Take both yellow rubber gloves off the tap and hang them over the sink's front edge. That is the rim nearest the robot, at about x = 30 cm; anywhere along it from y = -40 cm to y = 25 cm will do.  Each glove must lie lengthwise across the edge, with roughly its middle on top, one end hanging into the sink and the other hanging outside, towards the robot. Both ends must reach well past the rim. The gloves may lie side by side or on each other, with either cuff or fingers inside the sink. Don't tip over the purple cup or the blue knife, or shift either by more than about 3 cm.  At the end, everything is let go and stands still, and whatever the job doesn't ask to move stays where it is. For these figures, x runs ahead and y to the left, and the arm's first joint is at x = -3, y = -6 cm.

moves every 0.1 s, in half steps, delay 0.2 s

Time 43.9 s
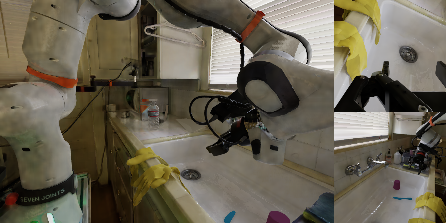C511 R539552383465555576574466558067e467448353

R496500488495496504500
R497500490495496504500
R497500490
R500500490
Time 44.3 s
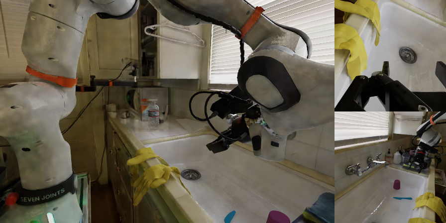C511 R539551383464555576574467559067e466448353

R502500493
R502502496
hold
R501504502
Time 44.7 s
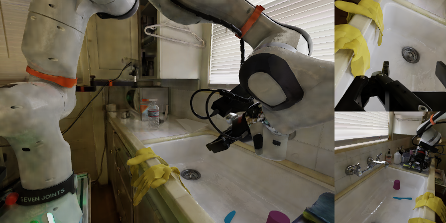C511 R539551381463556574573468560067e466448353

R501504502
hold
hold
hold
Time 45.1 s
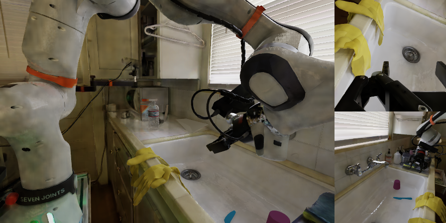C511 R539551381463556574573469560067e467448353

hold
hold
hold
hold
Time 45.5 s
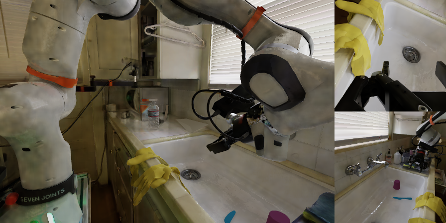C511 R539552381463556574573469561067e467448353

hold
hold
hold
hold
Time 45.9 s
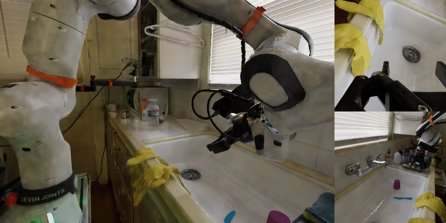C511 R539552381463556574573469561067e467448353

hold
hold
hold
hold
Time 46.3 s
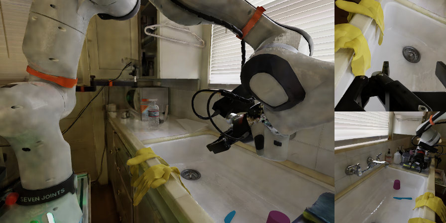C511 R539552381463556574573469561067e467448353

done
